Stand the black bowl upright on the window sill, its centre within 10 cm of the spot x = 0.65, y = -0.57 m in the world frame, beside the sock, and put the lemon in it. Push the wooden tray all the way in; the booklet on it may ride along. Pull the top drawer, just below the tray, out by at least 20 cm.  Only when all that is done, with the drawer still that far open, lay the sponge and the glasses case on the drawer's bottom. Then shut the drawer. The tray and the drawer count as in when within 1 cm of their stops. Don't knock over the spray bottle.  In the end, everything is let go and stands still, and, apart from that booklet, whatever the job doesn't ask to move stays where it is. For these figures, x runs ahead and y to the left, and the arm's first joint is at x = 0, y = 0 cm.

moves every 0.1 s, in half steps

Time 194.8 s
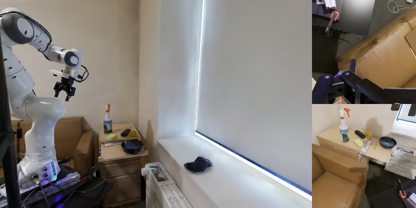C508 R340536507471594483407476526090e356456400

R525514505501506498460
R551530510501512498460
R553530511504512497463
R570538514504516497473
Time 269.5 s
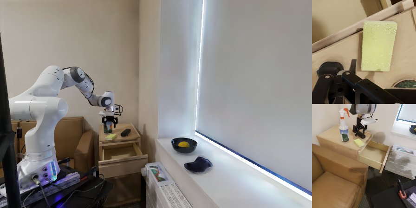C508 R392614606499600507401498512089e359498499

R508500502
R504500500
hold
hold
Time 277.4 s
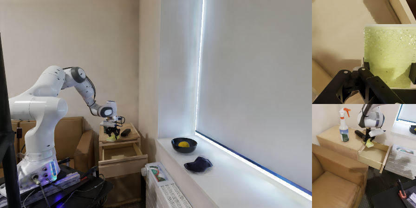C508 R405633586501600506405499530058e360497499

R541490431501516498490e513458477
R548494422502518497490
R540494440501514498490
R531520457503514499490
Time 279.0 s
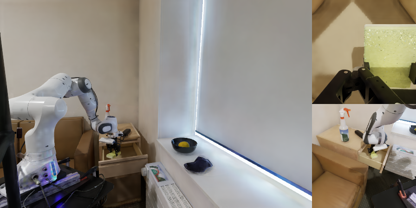C508 R410664570503600504410501543058e366513504

R513588551505504498490
R512578548505504498490
R514572545504504500490
R513562542504506500490
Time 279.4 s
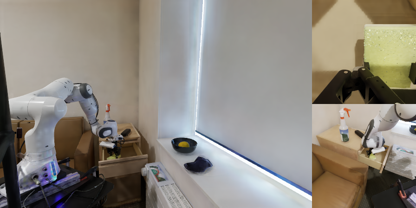C508 R409674574503600504409501542058e367523506

R514554540504506500490
R513548535504506500490
R512542532504506500490
R512540527504506500490
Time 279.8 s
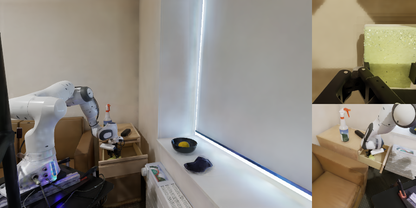C508 R409679575503600505409501542058e367528507

R513538526503506499490
R513538526503506499490
R512536523502506501490
R513530521502506501490
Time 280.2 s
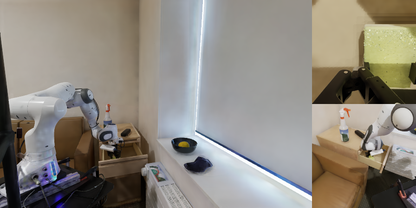C508 R409681576503600505409501542058e367531507

R513524518
R513520518
R511518517
R511516517
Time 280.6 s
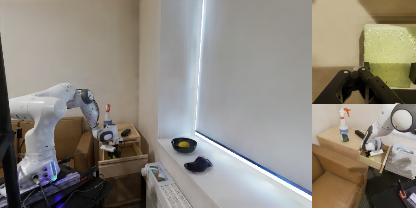C508 R409682577503600505409501542058e368532507

R512516516
R510516515
R506510515
R502504513
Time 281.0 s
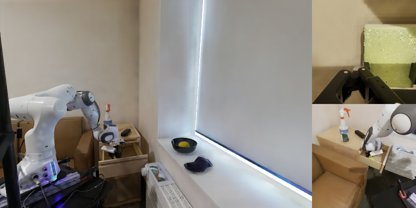C508 R411684578503600506411500545058e369535507

R498500508
R498498503
hold
R500498496
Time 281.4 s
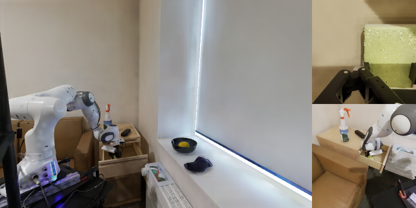C508 R410684579503600506411500545058e369536507

R500498496
R500498496
R500498496
R500498496
R500498496
R500498496
R500498496
R500498496
R500498496
R500498496
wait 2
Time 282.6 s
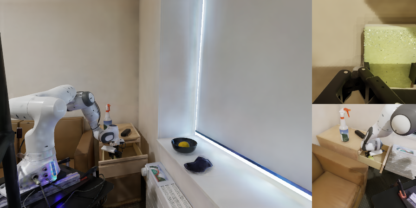C508 R411685579503600506410500544058e369536507

hold
hold
R500496500501500498521
R500496500501500498521
R500496500501500498521
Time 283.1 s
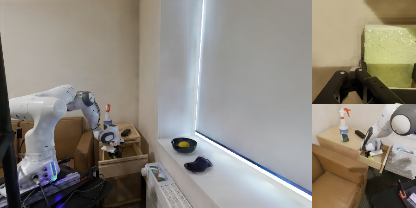C508 R410685578503600506410500544069e369536507

R499496502501500498514
R500494504503500499505
R500496504
R501496503
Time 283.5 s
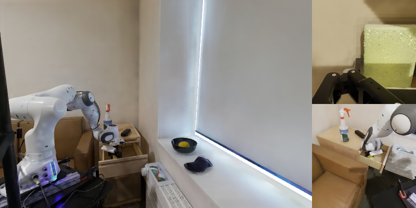C508 R411684579503600506410500544079e369535507

hold
hold
hold
hold
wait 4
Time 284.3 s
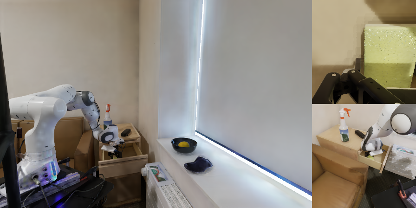C508 R411684579504600506410500544079e369535507

hold
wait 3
R501470498
R501440498
R501398494503496499500
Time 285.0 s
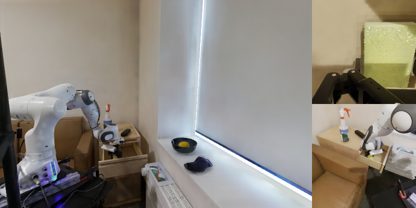C508 R411681579504600507411500545079e369531507

R499366490503494499500
R499348481505492498500
R497340473506492497500
R499340465506490497500
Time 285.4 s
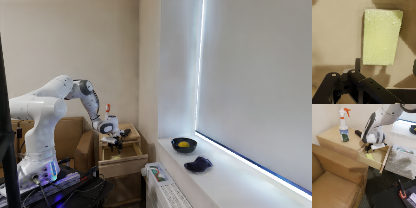C508 R411660581504599512409499542079e368514504

R499342461507490495500
R502344467507490495500
R505344475508490493500
R510354506511488492511
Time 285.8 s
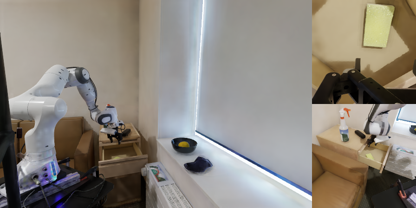C508 R412638579506598518407498537080e366496498

R515366536514486492511e497422452
R519400561512484491508
R524432573510486490500
R529458580510486490500
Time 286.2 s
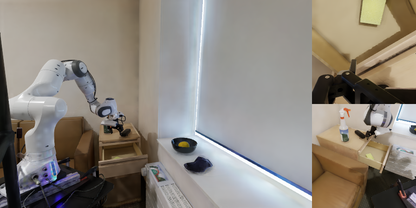C508 R412622587507596526405498531090e366487493

R532476591509488489500
R535484602509488489500
R537492610509488489500
R538498613509488489500
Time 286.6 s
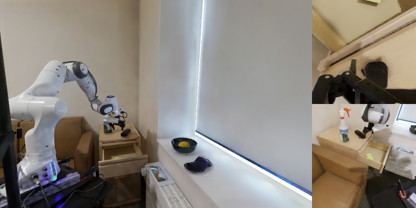C508 R414616599509594533404500527090e367490494

R537502610508488490500
R533504601507488492500
R528506589504490493500
R524508575503490495500
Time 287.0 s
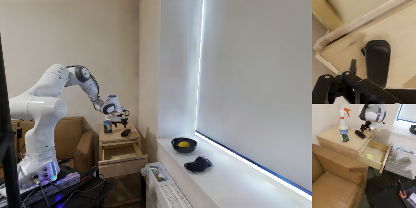C508 R418614611511592538403502523090e368495498

R520508566500492496500
R519510556500492496500
R517510548500492496500
R515510543499494497500
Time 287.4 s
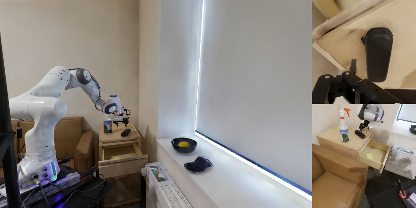C508 R419613616512591540402503522090e369499499

R513512539499494497500
R512510536499494497500
R512510536497494496500
R510512531497494498500
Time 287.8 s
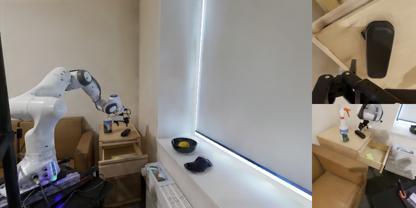C508 R419613620512590542402503521090e369501500

R510512526497494498500
R512514520
R509514517
R508514514
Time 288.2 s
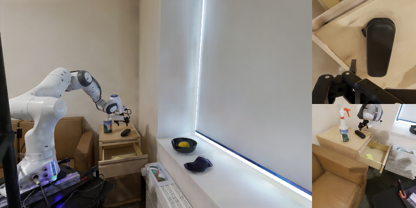C508 R420613621512590541402504520090e370502501

R506514515
R507510516
R506504515
R503500511
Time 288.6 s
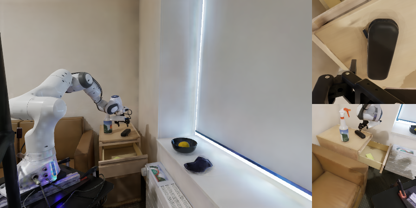C508 R421615622512591540402505518090e371505502

R499496506
R496496503
R497496498
R497498496
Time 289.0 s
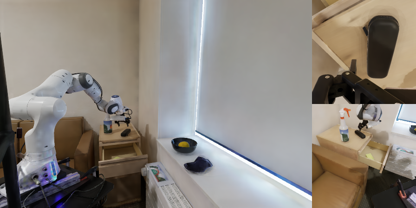C508 R421614623512591541402505517090e371505502

R497500496
R497500496
R497500496
R497498496
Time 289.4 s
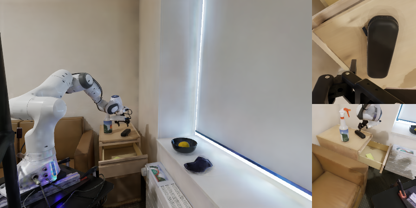C508 R421615623512591540402504518090e371505502

R500498496
R500498496
R500498496
R500498496
R500498496
R500498496
R500498496
hold
hold
R499496497
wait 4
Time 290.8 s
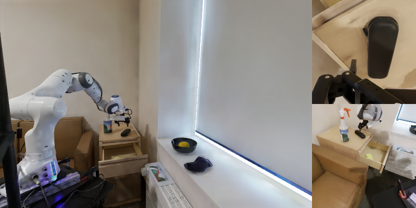C508 R421614622511591540402504518090e371505502

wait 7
R504524521
R506546538501498498500
R509572553
R512586564501496498500
